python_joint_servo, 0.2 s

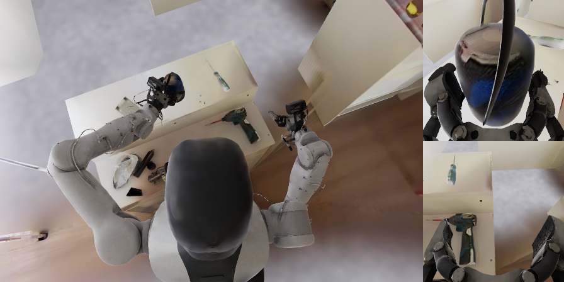R joints -87 -76 121 -128 -48 -25 61, 454 -344 270, 93 25 -27, 26 -97 -2, 120. L joints 164 52 -135 -88 -13 6 32, 611 113 232, 79 -59 -16, -60 -80 -2, 97. Camera 43 -19 1200, 29 -2 -96, -8 -100 -1
right.servo_j([-1.512, -1.328, 2.118, -2.235, -0.842, -0.440, 1.067])
right.gripper.move(0.120)
left.servo_j([2.864, 0.914, -2.359, -1.537, -0.228, 0.103, 0.557])
left.gripper.move(0.097)

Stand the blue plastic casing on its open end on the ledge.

left.servo_j([2.872, 0.954, -2.332, -1.497, -0.277, 0.087, 0.623])
left.gripper.move(0.060)
